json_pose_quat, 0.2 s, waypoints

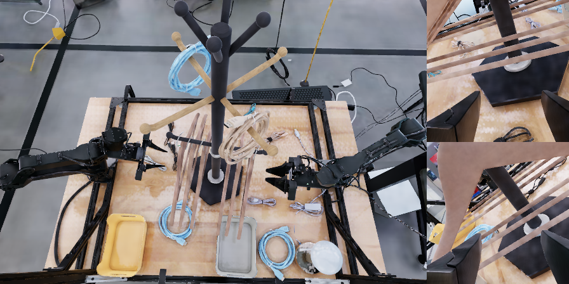R -36 -176 171, 14 97 -19, 81 -22 -54, 46. L 33 203 130, -3 -94 -33, -95 13 -29, 46. Camera -308 11 1026, 42 1 -91, 2 -100 0
{"right": {"position": [-0.036, -0.176, 0.171], "rotation": [0.537, -0.704, -0.316, -0.341], "gripper": 0.046}, "left": {"position": [0.033, 0.203, 0.130], "rotation": [0.348, 0.471, -0.666, 0.462], "gripper": 0.046}}

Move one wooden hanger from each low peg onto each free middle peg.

{"right": {"position": [-0.037, -0.175, 0.179], "rotation": [0.560, -0.704, -0.282, -0.334]}, "left": {"position": [0.037, 0.202, 0.144], "rotation": [0.348, 0.406, -0.678, 0.504]}}
